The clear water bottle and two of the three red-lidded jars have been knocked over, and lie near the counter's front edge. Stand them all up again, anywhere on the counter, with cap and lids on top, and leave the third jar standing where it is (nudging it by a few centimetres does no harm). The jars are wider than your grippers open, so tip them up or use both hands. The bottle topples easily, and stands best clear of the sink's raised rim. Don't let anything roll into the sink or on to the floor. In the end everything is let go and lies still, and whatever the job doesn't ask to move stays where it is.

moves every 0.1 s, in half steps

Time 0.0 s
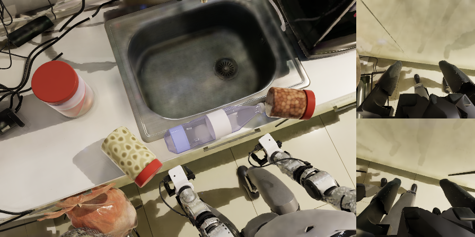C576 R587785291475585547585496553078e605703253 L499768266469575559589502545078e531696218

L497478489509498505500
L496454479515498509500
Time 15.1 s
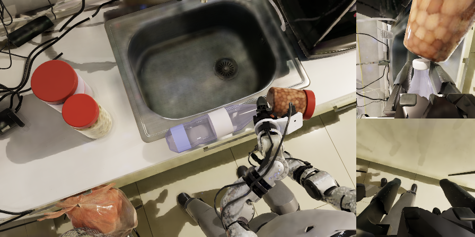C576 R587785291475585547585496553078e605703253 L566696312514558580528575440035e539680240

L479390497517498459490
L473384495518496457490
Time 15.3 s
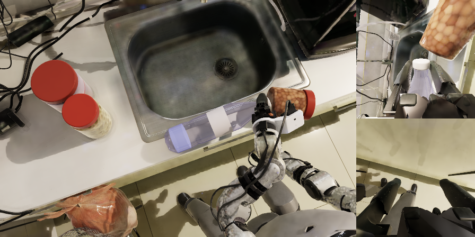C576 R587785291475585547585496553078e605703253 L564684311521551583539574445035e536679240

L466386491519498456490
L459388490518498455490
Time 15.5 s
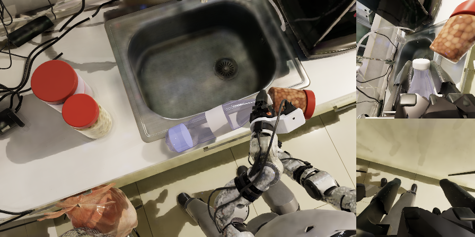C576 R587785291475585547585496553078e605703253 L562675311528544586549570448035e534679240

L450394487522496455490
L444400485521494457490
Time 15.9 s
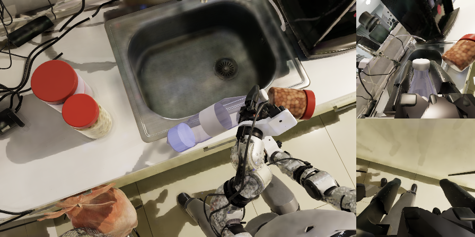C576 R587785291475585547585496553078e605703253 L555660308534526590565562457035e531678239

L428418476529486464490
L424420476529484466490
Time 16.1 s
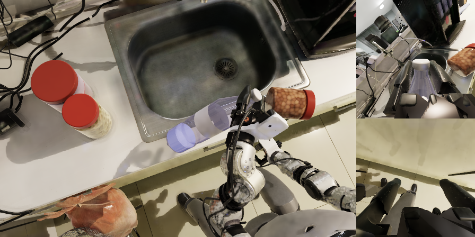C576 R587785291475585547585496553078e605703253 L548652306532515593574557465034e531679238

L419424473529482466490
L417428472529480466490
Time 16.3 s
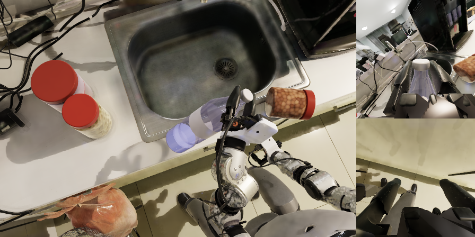C576 R587785291475585547585496553078e605703253 L539644304527501596583550477034e531680237

L413432470528480468490
L413434470526478469490
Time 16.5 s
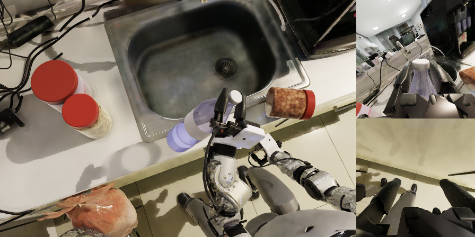C576 R587785291475585547585496553078e605703253 L532639301519491598590542486034e531680237

L416444469524478472490
L425450469521480476490
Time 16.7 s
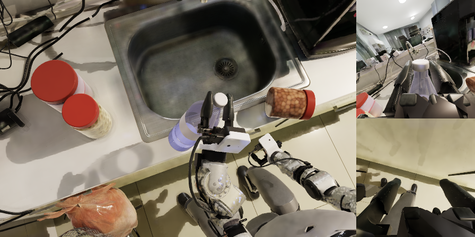C576 R587785291475585547585496553078e605703253 L524635298511484598594533495034e531680238

L443458475519486483490
L442462477518484485490
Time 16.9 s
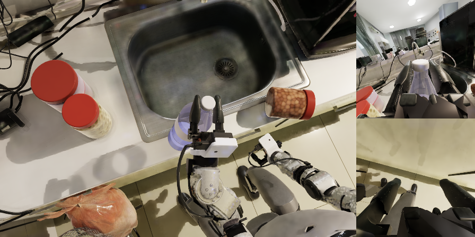C576 R587785291475585547585496553078e605703253 L517633296503479598597526502034e530680238

L440466476517484487490
L444468476516484489490
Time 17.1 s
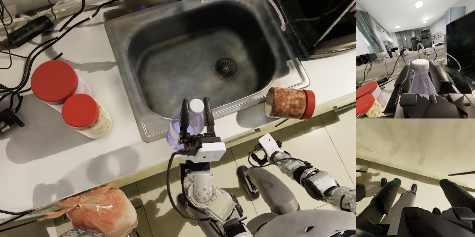C576 R587785291475585547585496553078e605703253 L511632294496475597598519509033e530679238

L442472477514484492490
L436474478514484492490
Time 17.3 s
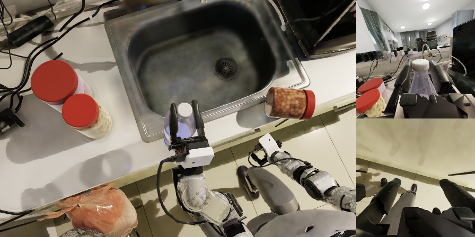C576 R587785291475585547585496553078e605703253 L504631292489473595598513515033e530679238

L436476478513484494490
L433476479512484495490
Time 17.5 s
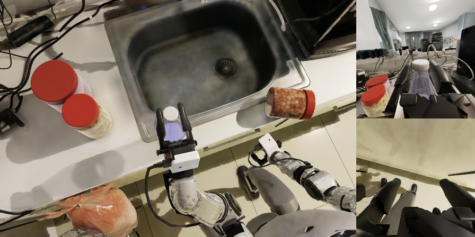C576 R587785291475585547585496553078e605703253 L497631290481471594597507522033e529679238

L433476479510486499490
L439476482509488501490
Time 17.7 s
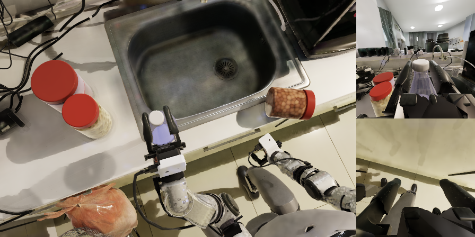C576 R587785291475585547585496553078e605703253 L490631288475470592596503527033e527678237

L439476485508488502490
L439476485508490502490
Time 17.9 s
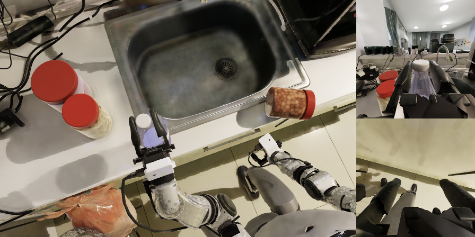C576 R587785291475585547585496553078e605703253 L483632287470470590595501532033e526677237

L444474485507490504490
L441474486506492506490
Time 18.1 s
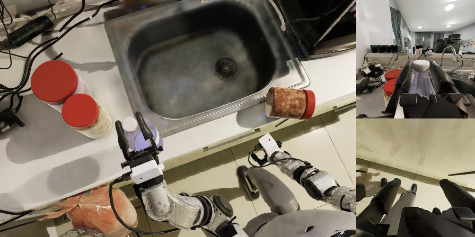C576 R587785291475585547585496553078e605703253 L477632285465470589593498536032e523676236

L443472487507494509490
L457470491507498509490
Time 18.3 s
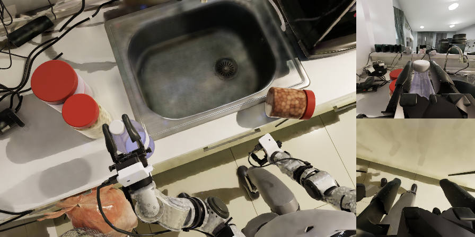C576 R587785291475585547585496553078e605703253 L470633284462470588592497539032e521674235

L466470494507500509490
L471470494506500510490
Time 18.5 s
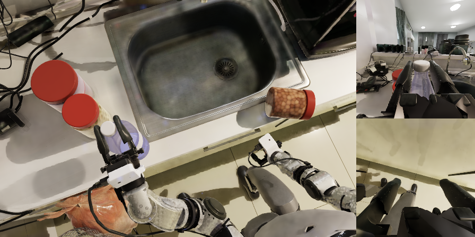C576 R587785291475585547585496553078e605703253 L467633283461470587592496540032e519673234

L472470493504500509490
L481470493504500509490
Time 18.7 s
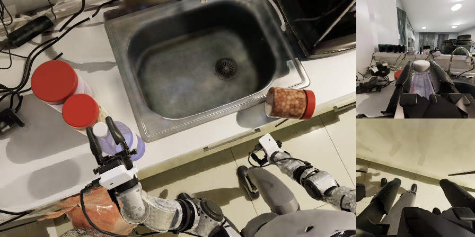C576 R587785291475585547585496553078e605703253 L463632283460470587591496541031e517672234

L486472496504502509490
L490472497503502511490
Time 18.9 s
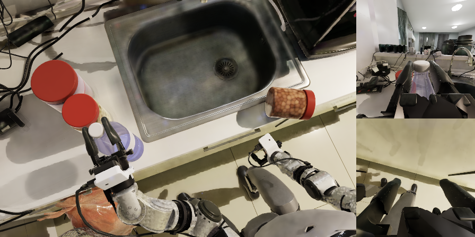C576 R587785291475585547585496553078e605703253 L462632283460470587591496541031e516671233

L489472496503502511490
L491472495503502511490
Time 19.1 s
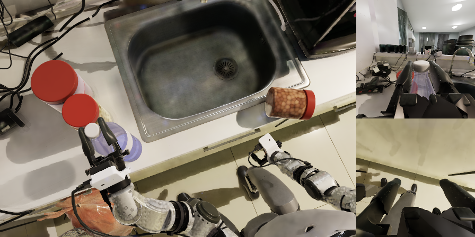C576 R587785291475585547585496553078e605703253 L460632283460470586591496541031e515670233

L491472495503500511490
L491472495503500511490
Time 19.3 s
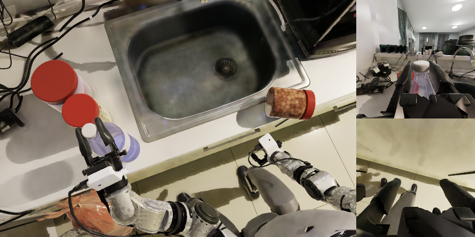C576 R587785291475585547585496553078e605703253 L458632282460469586591496541031e514669232

L494472494504500509490
L499472495504502509490
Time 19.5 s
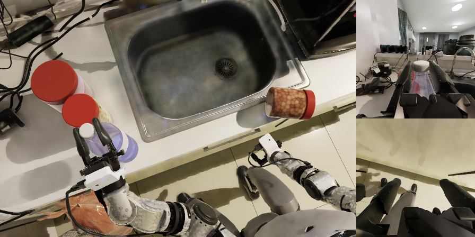C576 R587785291475585547585496553078e605703253 L457632282460469586591496541031e514669232

L503472495502502508490
L506472494501500510490
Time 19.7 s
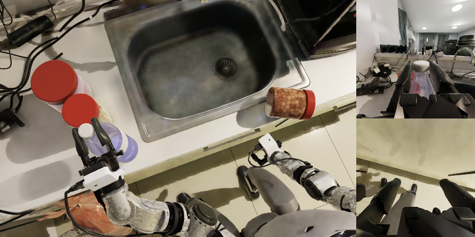C576 R587785291475585547585496553078e605703253 L457632282460469586591496541031e514668232

L506472494501500510490
L508472495503500511490
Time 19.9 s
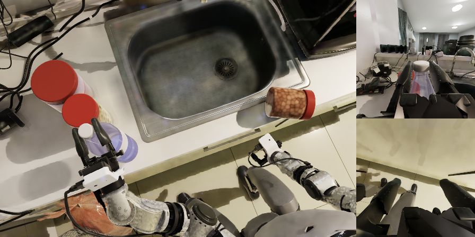C576 R587785291475585547585496553078e605703253 L457632282460469586591496541031e513668232

L508472495503500511490
L507474497504500509490
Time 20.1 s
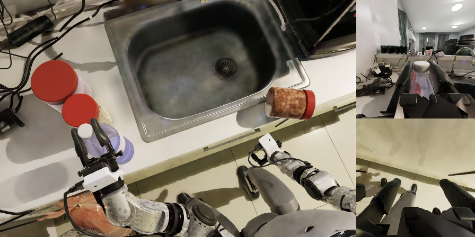C576 R587785291475585547585496553078e605703253 L457631282461469586591498541030e513668231

L507480497503502507490
L504486498
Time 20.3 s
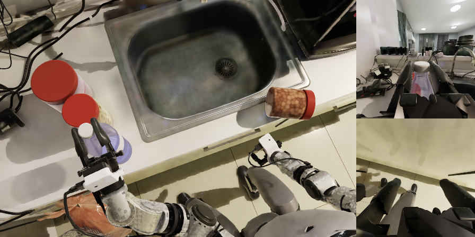C576 R587785291475585547585496553078e605703253 L457630282461468586591499541030e513668231

L503490499
L503494499
